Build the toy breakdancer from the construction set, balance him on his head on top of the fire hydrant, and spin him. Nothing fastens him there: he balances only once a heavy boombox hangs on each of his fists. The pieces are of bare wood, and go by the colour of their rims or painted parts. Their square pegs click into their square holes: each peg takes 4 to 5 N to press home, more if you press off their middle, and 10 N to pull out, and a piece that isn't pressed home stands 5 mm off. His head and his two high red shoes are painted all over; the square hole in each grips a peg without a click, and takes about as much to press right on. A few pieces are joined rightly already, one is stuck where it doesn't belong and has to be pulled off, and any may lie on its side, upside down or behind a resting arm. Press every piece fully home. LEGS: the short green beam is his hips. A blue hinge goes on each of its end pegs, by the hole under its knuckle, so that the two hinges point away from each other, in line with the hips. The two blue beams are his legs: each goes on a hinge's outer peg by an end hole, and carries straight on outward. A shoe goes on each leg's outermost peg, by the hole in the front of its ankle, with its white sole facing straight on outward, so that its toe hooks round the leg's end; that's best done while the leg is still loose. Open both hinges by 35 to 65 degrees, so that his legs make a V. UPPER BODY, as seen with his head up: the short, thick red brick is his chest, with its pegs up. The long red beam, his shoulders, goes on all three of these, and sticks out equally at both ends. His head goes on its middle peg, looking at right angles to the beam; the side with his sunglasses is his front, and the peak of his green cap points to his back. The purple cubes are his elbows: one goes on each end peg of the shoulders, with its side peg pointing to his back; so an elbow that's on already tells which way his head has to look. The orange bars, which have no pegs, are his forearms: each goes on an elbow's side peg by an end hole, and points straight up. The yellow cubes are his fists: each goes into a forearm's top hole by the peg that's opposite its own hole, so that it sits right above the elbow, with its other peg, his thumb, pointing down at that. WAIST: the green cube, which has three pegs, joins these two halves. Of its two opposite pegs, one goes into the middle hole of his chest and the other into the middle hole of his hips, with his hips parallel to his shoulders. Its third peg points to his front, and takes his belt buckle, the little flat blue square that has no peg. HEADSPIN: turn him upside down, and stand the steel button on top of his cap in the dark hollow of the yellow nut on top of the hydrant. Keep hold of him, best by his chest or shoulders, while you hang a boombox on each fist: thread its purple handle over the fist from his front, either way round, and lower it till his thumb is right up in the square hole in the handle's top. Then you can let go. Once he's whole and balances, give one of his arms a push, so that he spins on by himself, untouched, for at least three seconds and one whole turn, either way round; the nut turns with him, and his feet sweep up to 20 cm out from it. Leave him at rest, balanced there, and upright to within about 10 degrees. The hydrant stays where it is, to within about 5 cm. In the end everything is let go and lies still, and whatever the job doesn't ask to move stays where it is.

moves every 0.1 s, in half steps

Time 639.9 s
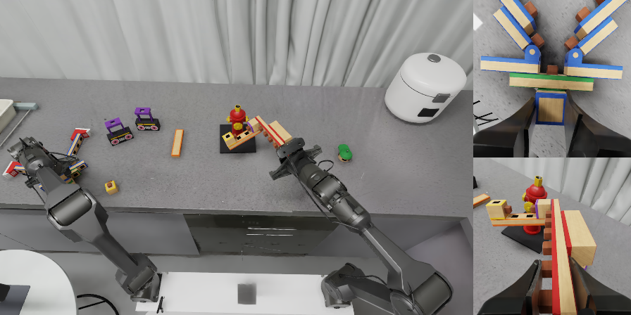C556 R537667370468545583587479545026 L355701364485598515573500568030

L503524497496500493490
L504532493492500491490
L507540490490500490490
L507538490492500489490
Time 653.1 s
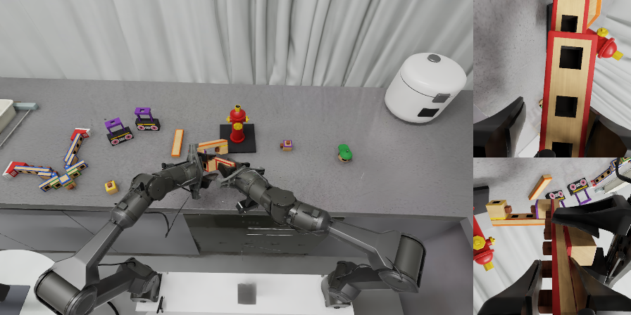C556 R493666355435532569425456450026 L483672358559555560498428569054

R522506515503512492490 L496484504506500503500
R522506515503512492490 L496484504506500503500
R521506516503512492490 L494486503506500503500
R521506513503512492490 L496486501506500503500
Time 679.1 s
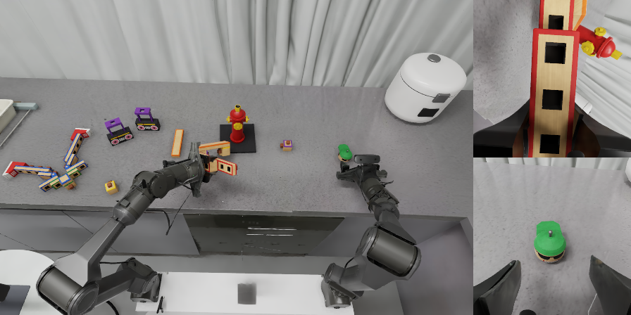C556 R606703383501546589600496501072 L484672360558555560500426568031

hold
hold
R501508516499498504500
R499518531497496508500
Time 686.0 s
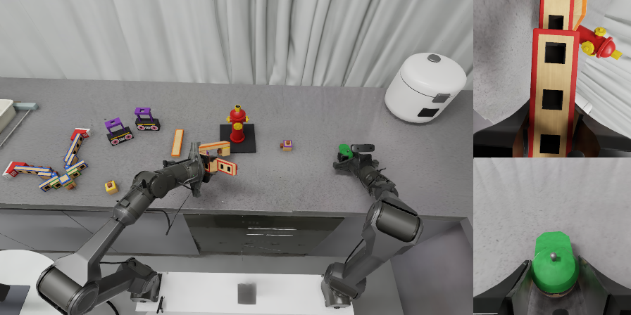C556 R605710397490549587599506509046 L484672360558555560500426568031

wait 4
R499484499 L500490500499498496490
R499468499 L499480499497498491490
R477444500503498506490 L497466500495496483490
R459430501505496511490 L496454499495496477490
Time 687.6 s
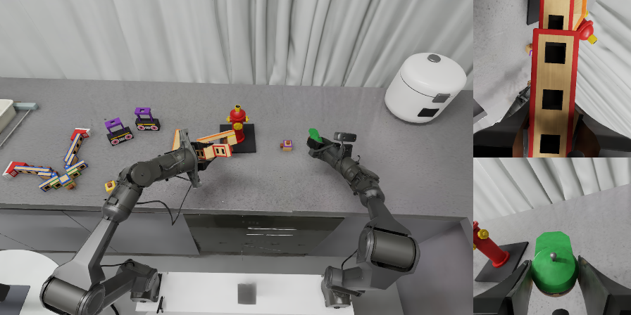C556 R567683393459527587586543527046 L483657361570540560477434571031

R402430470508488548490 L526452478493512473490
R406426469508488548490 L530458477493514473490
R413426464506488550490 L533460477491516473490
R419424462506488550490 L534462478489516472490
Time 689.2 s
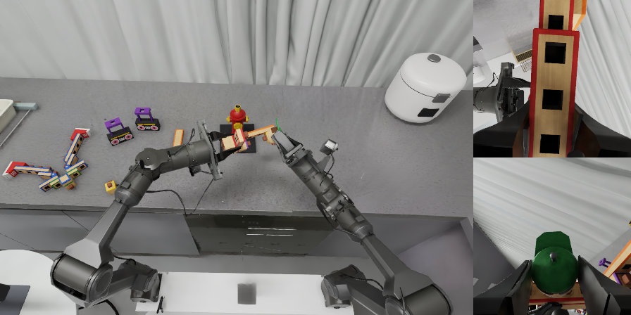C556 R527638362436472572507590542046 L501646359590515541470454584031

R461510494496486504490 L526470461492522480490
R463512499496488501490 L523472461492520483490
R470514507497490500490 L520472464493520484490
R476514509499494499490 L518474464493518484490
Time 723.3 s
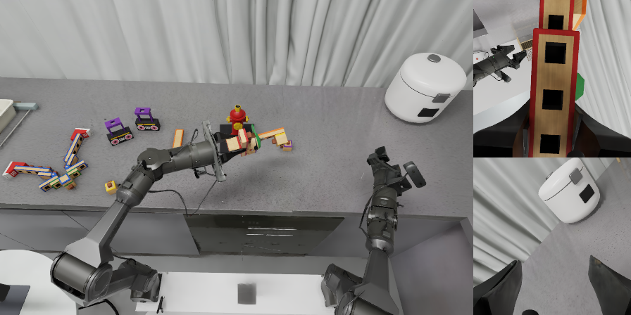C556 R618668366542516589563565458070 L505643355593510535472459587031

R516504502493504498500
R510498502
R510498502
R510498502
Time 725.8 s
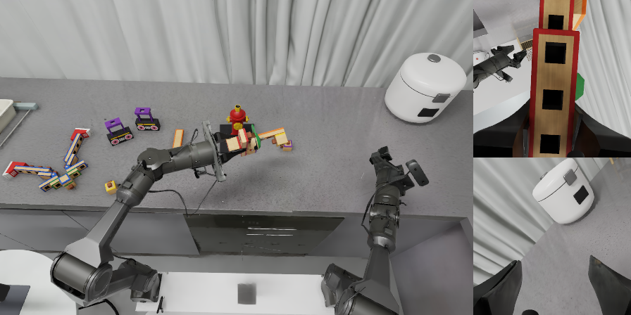C556 R621669366545520587563561453070 L505643355593510535472459587031

R537538512463510485500
R528544520459506484500
R495544541461494485500
R465544559463484485500
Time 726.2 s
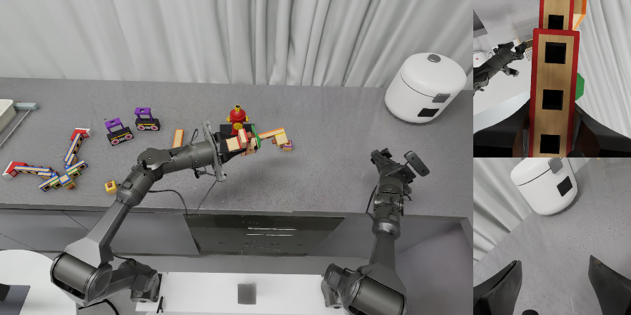C556 R625676370547536581568545441070 L505643355593510535472459587031

R432538574469474485500
R415534576475470488500
R404532570479468490500
R397532563479468490500
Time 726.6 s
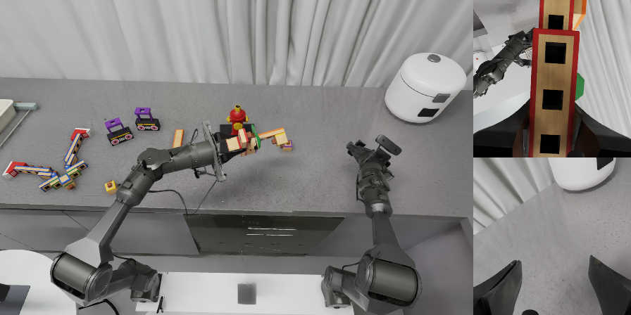C556 R610682384533545583580533451070 L505643355593510535472459587031

R394534555478468488500
R393532548478468485500
R390532539479468484500
R389532532480468485500
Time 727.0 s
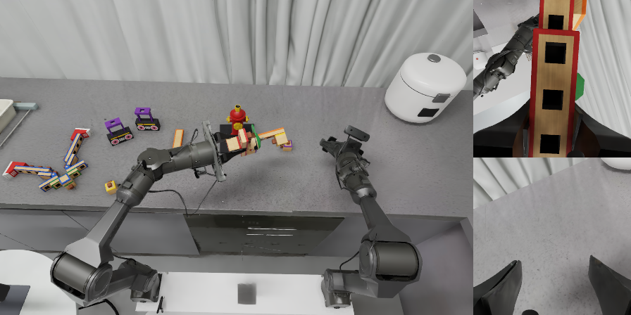C556 R590689394518553583591523465070 L505643355593510535472459587031

R386532523482468484500
R384530518483470486500
R382530511485470484500
R383528505486470483500
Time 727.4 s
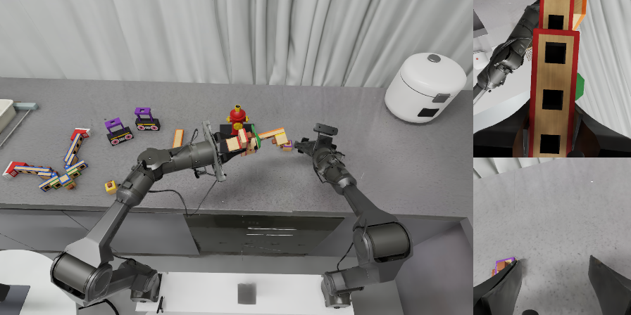C556 R569697399506560580597514482070 L505643355593510535472459587031

R398522498489474483500
R415516493490478484500
R439506489495484486500
R454500486496486487500
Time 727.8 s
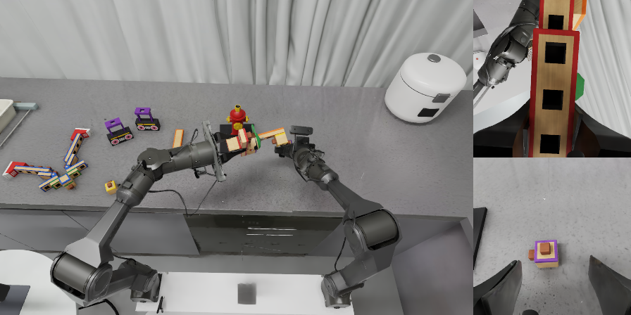C556 R554702399498564577600508496070 L505643355593510535472459587031

R469496485497492489500
R480492488499494490500
R490488487499498493500
R499484487502498493500
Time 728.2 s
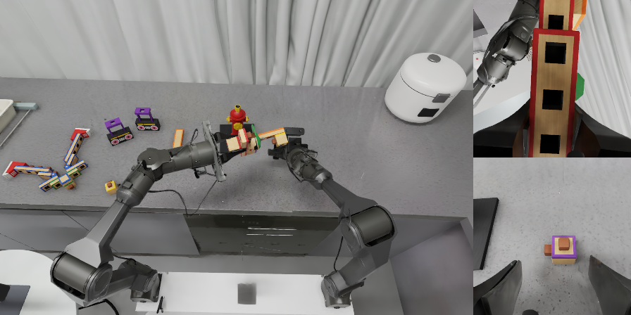C556 R549704399496565576600505501070 L505643355593510535472459587031

R504482487500500494500
R507482487
R507482487
R510482487
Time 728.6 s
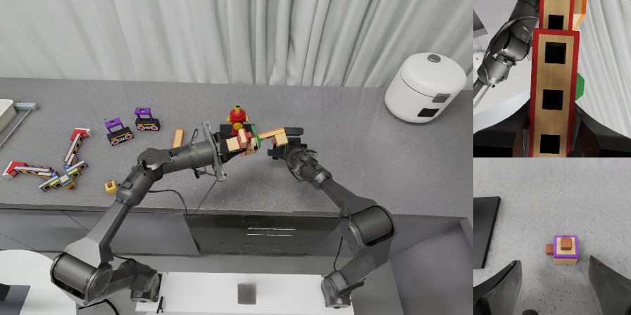C556 R548704399496566575600505501070 L505643355593510535472459587031

R510482487
R509482489
R509482489
R510482487
R510482487
R510482487
R510482487
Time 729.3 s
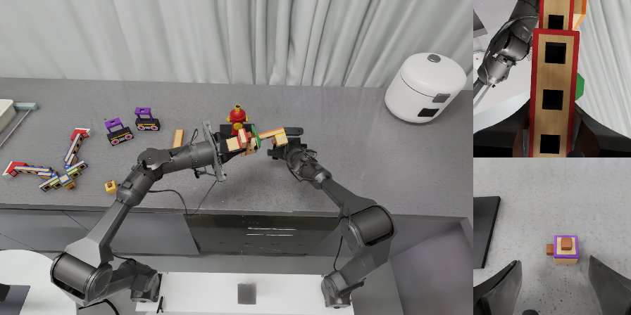C556 R548704399496566575600505501070 L505643355593510535472459587031

R510482487
R509482489
R506482489
R504480490
R504480490
R507480490
R507480490
R506480492
R506480492
R506480492
R506480492
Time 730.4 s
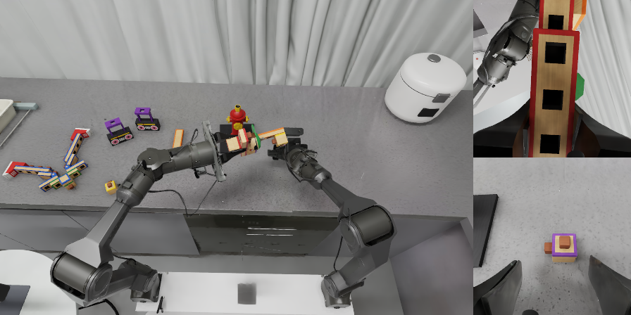C556 R549704399497566575600504501070 L505643355593510535472459587031

R506480492
R506484492
R503486492
R504486493
R504488493
R504488493
R507500504500502497500
R508510514499504496500
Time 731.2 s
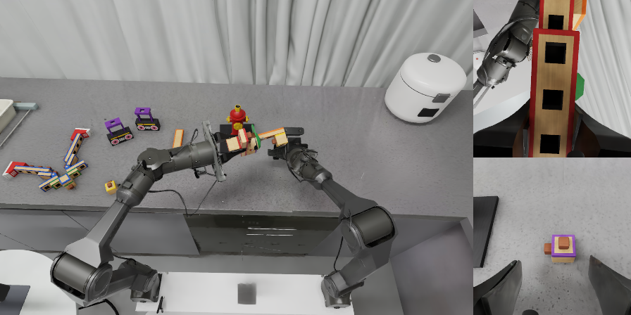C556 R549704399497566575600504501070 L505643355593510535472459587031

R511522523496506496500
R515528527496506496500
R518518519496506496500
R517512517499506496500
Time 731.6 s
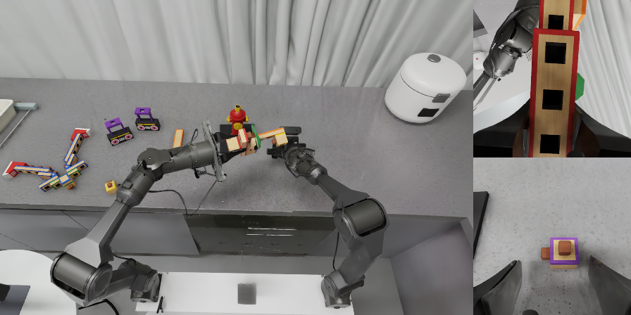C556 R549709402499568573600502499070 L505643355593510535472459587031

R514508517
R512508516
R514502512500504497500
R511498512
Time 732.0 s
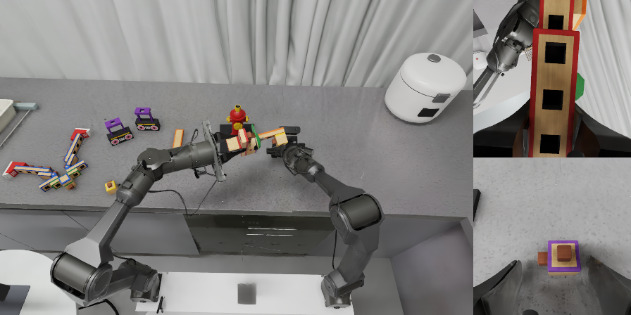C556 R549712405501569572600501498070 L505643355593510535472459587031

R510496513
R508498511500504497500
R508500511
R510500510
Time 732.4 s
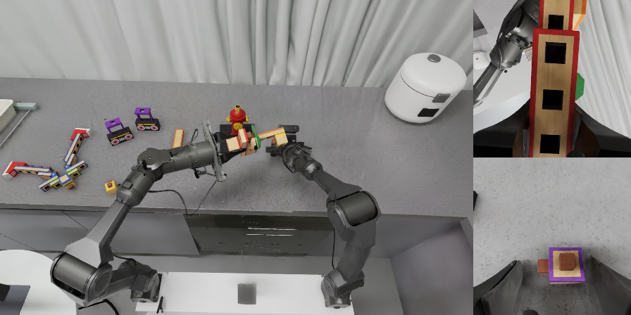C556 R549714407501570572600501497070 L505643355593510535472459587031

R511496506
R513492502
R513486502
R513486499
R511486500
R513486499
R513486499
R513486499
R513486499
R513486499
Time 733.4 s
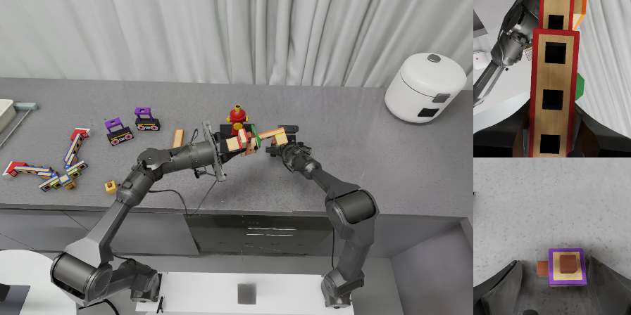C556 R549715408502570571600501497070 L505643355593510535472459587031

R510488499
R507488499
R506490497
R506492497
R506494497
R504494499
R504494499
R504494499
R503494497
R503494497
R503494497
R503494497
R503494497
R503494497
R503494497
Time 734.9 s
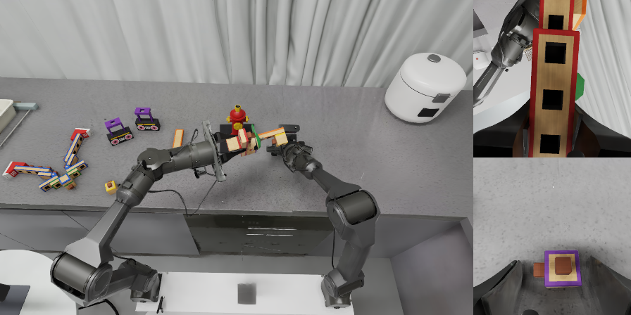C556 R550713408502569572600500496070 L505643355593510535472459587031

R503496497
hold
R501500499499500501460
R501502499499500501460
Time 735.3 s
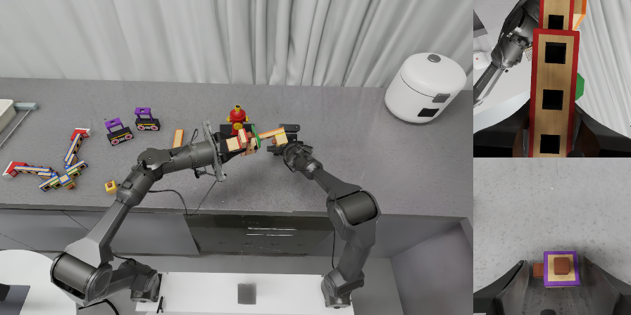C556 R550713408503569572600500496049 L505643355593510535472459587031

R501502499499500501460
R500500500500500500460
R499502499500500500460
R499500499499500501460
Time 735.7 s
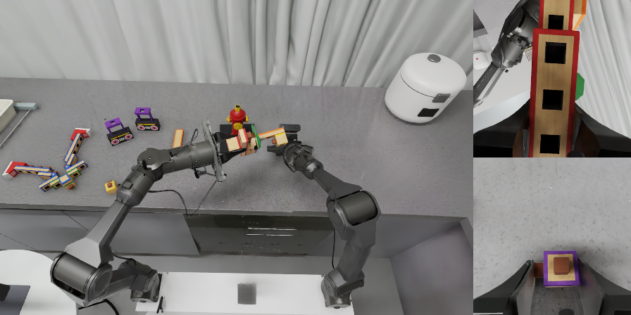C556 R551713408503569572600500496042 L505643355593510535472459587031

hold
hold
hold
hold
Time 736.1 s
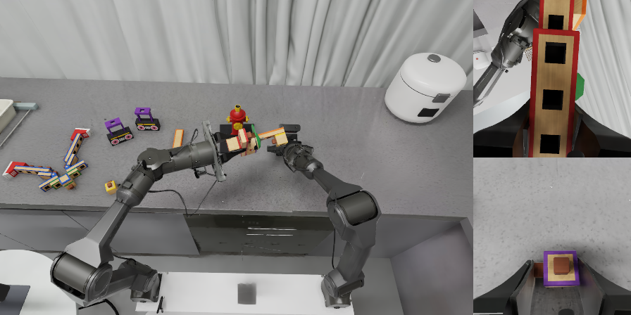C556 R551713407502570572600500496042 L505643355593510535472459587031

R500478500 L497504506
R500456500 L493508510503498503490
R506448494498506510490 L485516520506496506490
R512448489494514520490 L483522525507496510490
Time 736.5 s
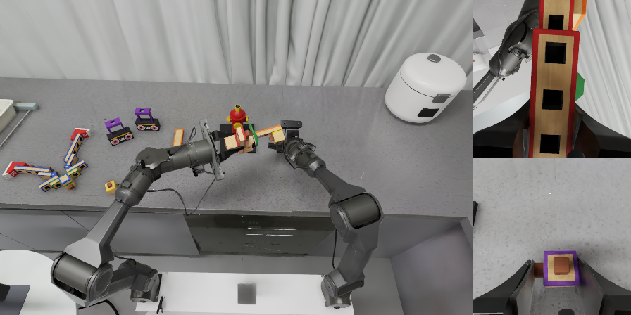C556 R551707407502571571600503494042 L503642357592510537470457585031

R512468483490520530490 L481528529507496513490
R510486482488520534490 L481534529507496513490
R505494482488520537490 L481538529507496516490
R500494483488520539490 L481538529507496516490
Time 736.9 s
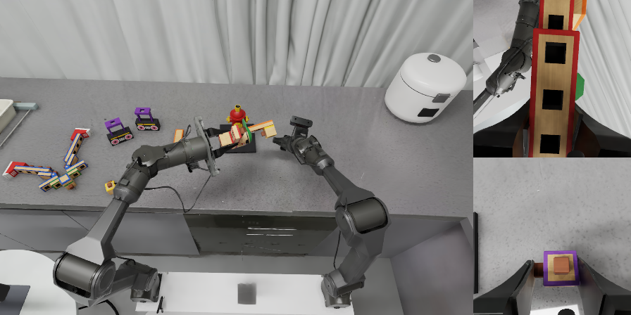C556 R553705403498576564596519480042 L499644361590513541469451582031

R495490483489520541490 L480542528505496514490
R492486486491518542490 L480542528505496514490
R488482487492516544490 L480544528504496516490
R485480490492516544490 L480544528504496516490
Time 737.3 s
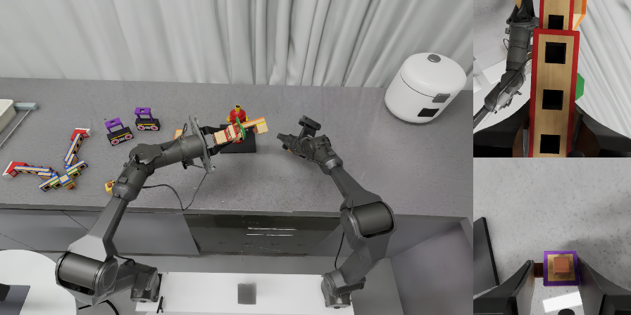C556 R553703399488580559587537467042 L495647366588516545469446578031

R480476491494516545490 L484546524504498516490
R478474491494516545490 L487546521503500514490
R473466490496516545490 L491546517501504516490
R472462488495516547490 L497548514501506516490
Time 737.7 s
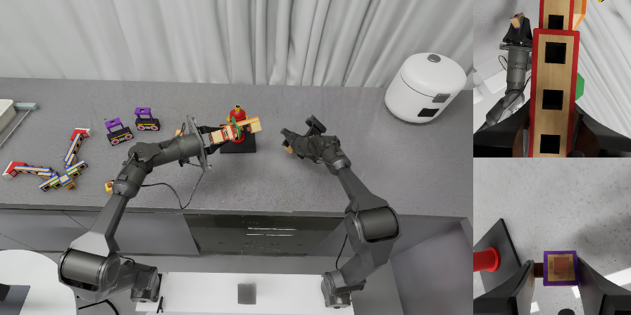C556 R550698396475578557573554458042 L492651369586520547472442577031

R469460480495516547490 L498546513501506516490
R467460474493516548490 L500542511503506514490
R464460465491516548490 L500540511503506514490
R463460461488516551490 L503540509503508514490
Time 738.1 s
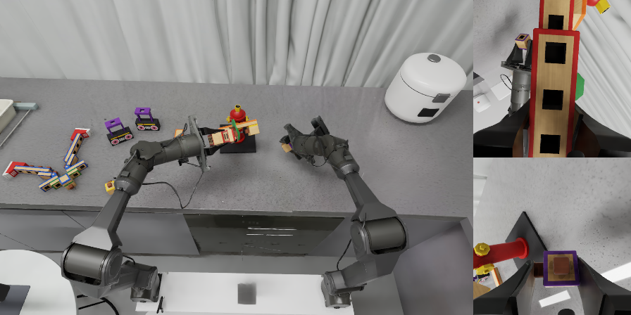C556 R545689391463573558556567451042 L492655371586524545477439576031

R460460455485516551490 L508542506503510514490
R457460453483516552490 L513540504504512513490
R456460451481514552490 L516538502504512513490
R456460451481512552490 L518536499504514513490
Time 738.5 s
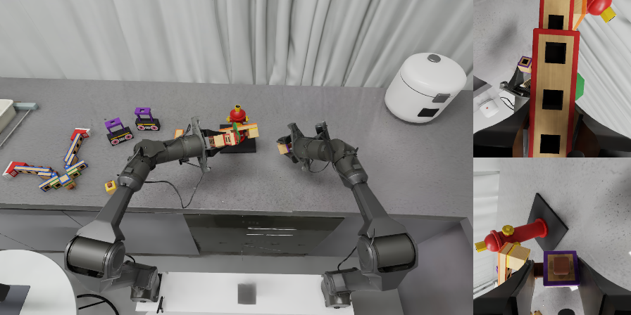C556 R540680383451566557535575443042 L492660372586528543483437576031

R457458450479512553490 L523534495504516513490
R457458450479510553490 L526534492504516513490
R456456448478508555490 L524534491503516511490
R454456447478506555490 L524536491503518511490
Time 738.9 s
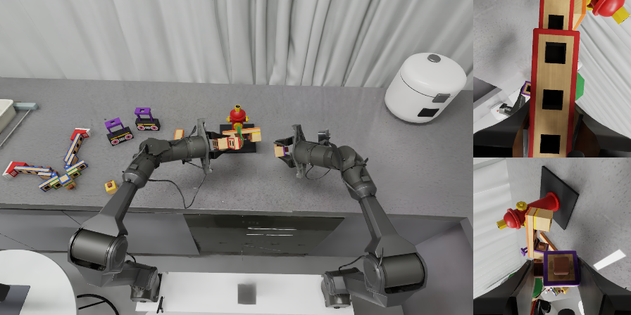C556 R534671373439556555514577437042 L495664373587532538490436576031

R456454445476504556490 L524534491505518511490
R457452447475504555490 L524534488505518511490
R460458453476500550490 L521530488504516510490
R461464460475498546490 L520528486504516510490
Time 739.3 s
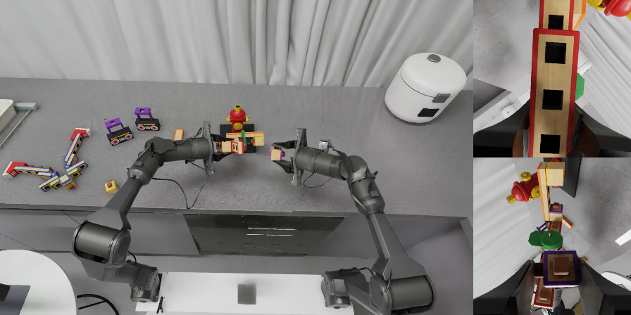C556 R530661363428545553495573432042 L497668373587535534497434575031

R455478474480494536490 L519524485503514509490
R449486488483490528490 L517520486504514507490
R451496498485488520490 L514516486503512506490
R453500503486488517490 L512514486503512506490
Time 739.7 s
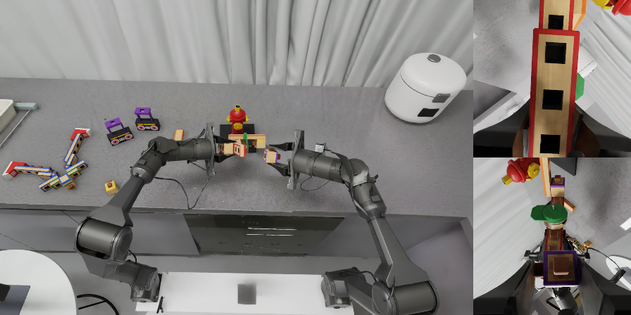C556 R525657359423540549492571430042 L499670373588536532501434575031

R462502509486490514490 L512510486501510504490
R466506511486492514490 L510510485501510504490
R472508511486494514490 L510508485501508504490
R476510512487496512490 L509508486503508503490
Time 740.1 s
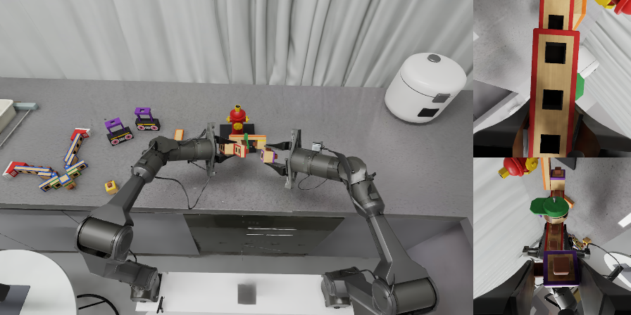C556 R523656359422540547493571429042 L499670373588537531502433575031

R479508512487496512490 L507508487501508501490
R479508512487496512490 L507506487501508501490
R479508512487496512490 L507506487500506503490
R479510512487496512490 L507506487500506503490
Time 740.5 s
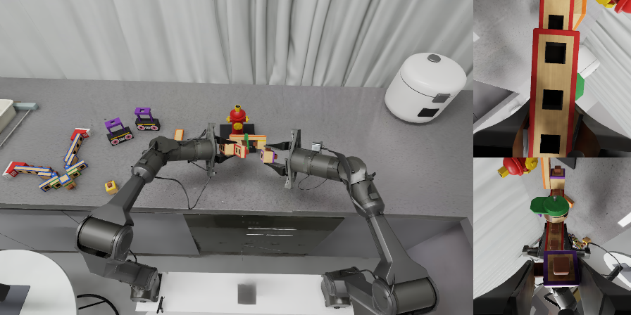C556 R523657359421540547493570429042 L499670373588537530503433574031

R479510512487496512490 L507506487499506501490
R481506510488498511490 L507506487499506501490
R484504507493498510490 L507506487499506501490
R484502507493498510490 L507506487499506501490
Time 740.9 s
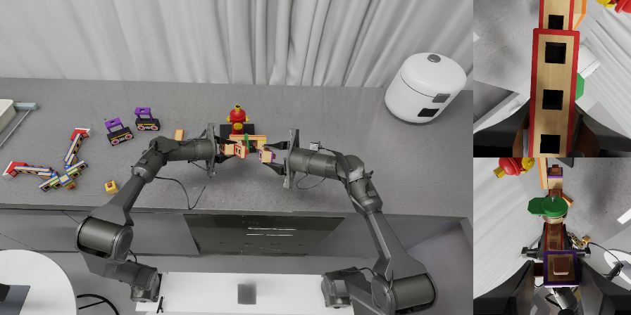C556 R522657359421540546493569428042 L499670373588537530503433574031

R486502508493498510490 L507506487499506501490
R487502507493498510490 L506506489500506503490
R487502507493498510490 L503506492
R486504508493498510490 L501504496
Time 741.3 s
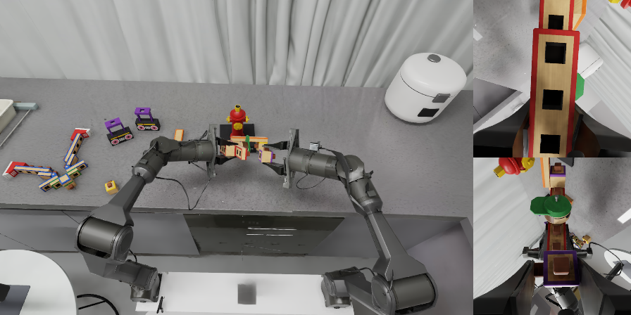C556 R522657359420540546493569428042 L500671372588538528505433574031

R486504508493498510490
R487504507493498510490
R487504507491498508490
R487504507491498508490
R479506510491496511490
R473508512491494511490
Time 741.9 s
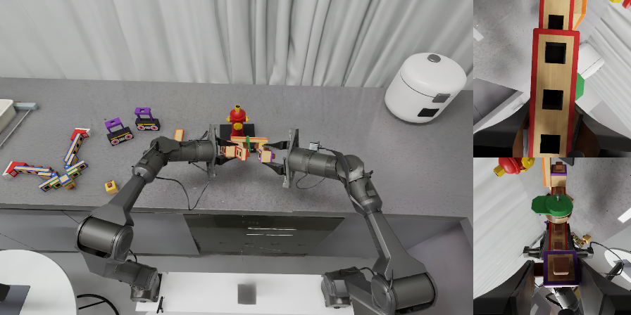C556 R521657359420539545493568427042 L500671372588538528505433574031

R470506512490492513490
R469504514490492513490
R469502511490492513490
R473502507491494511490
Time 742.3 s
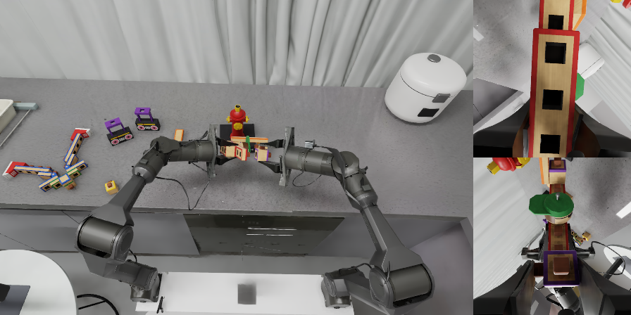C556 R519658361418539542493567426042 L500671372588538528505433574031

R474502505493494513490
R476500507493494513490
R479500507493494510490
R481500507493496510490
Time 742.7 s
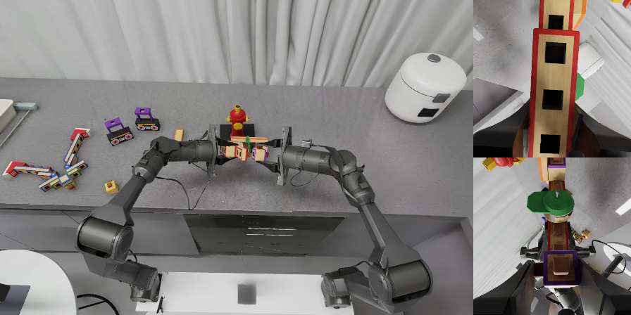C556 R517658361417538541494567426042 L500671372588538528505433574031

R484500504493496510490
R486500503493496510490
R484500501493496510490
R484500501493496510490
R484500501493496510490
R484500501493496510490
R480500500491496511490
R479500498490494513490
R476500498490494515490
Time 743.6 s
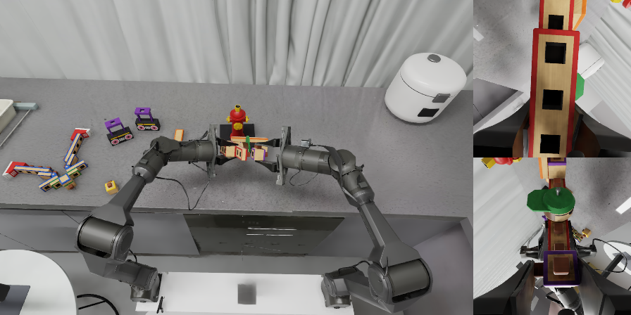C556 R516658361416537540494566425042 L500671372588538528506433574031

R476502498490494515490
R476502498490494513490
R482506498490496510490
R484508501490496510490
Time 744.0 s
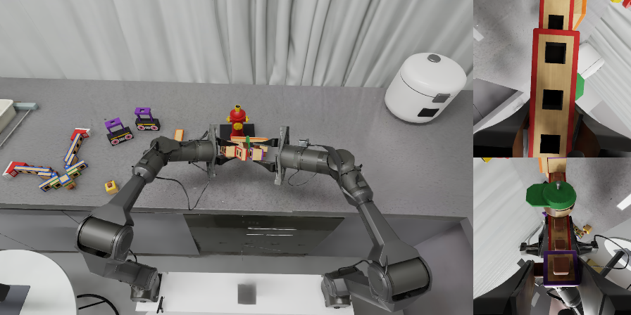C556 R515657361415536539493566425042 L500671372588538528506433574031

R487506501490496510490
R487506501490498510490
R486506500490496510490
R486506500490496510490
R486506500490496510490
R486508500490496510490
R486510500490496510490
R487510498493498507490
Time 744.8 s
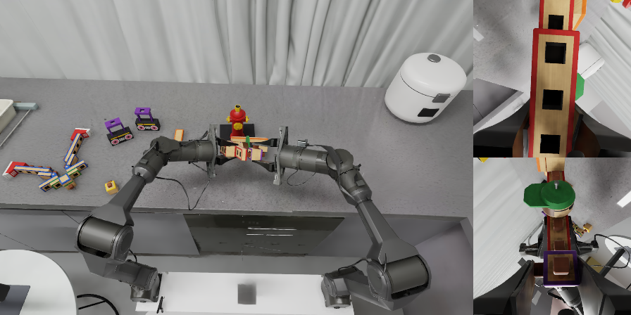C556 R514658361414535538493565424042 L500671372588538528506433574031

R489508497491498506490
R490506498493498507490
R492504500494498506490
R492504500494498506490
R492504500494498506490
R492504500494498506490
R492504500494498506490
R492504500494498506490
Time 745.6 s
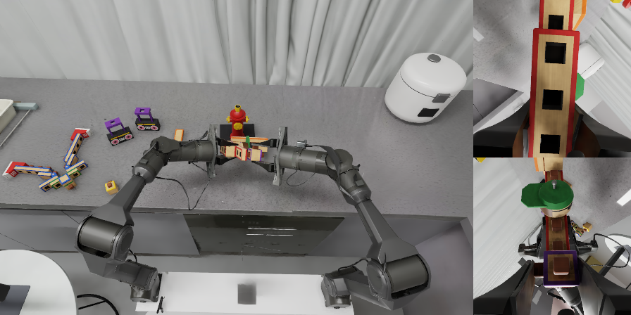C556 R514658361414535538492564423042 L500671372588538528506433574031

R493504498496498504490
R494504500
R497504500
R500502500
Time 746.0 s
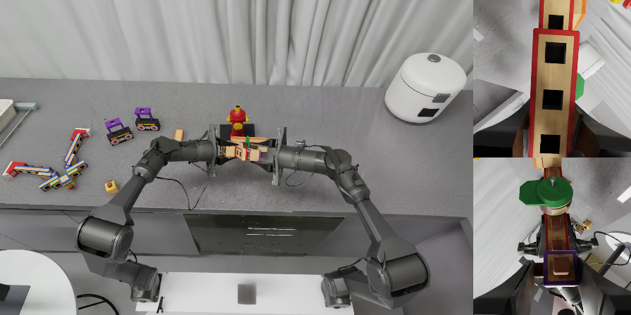C556 R513659361413534537492563423042 L500671372588538528506433574031

hold
R499502499
hold
hold
R497502500
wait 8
R492494494499496501490 L503502497
R486490488500494503490 L504504496499502499490
R487490490 L504504496
R485488487499494504490 L507506493
R482484481500492506490 L510508493
R481484480500492506490 L510508490
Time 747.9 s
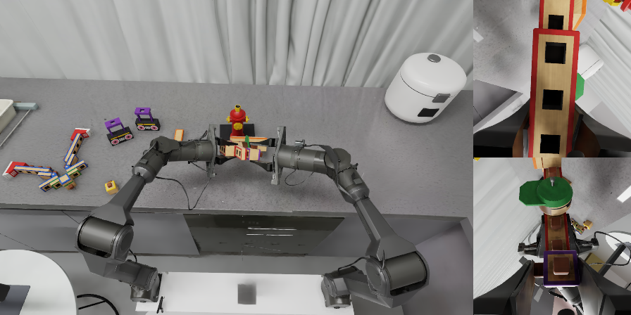C556 R513659361413534536492563422042 L500671372588538529505433574031

R478482477498492507490 L513510490497506500490
R475478474498490507490 L514512489497506500490
R475478471498488507490 L516512488497506500490
R472476468498488510490 L516514488497506500490
R471474467498486510490 L519514488496508501490
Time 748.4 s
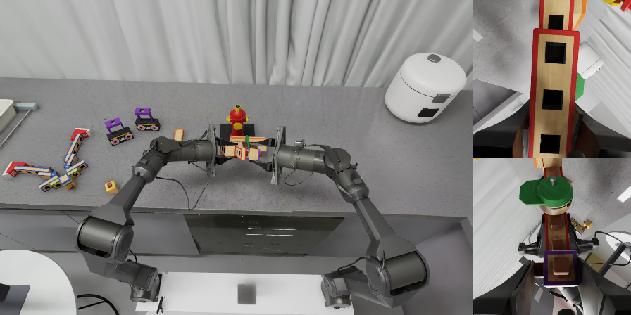C556 R513658361413534537492563423042 L500671372588538529505433574031

R471476467498488510490 L519514488496508501490
R471476467500488508490 L517514486497508500490
R474476467498488507490 L517514486499508501490
R474478467498486507490 L519514488499508501490
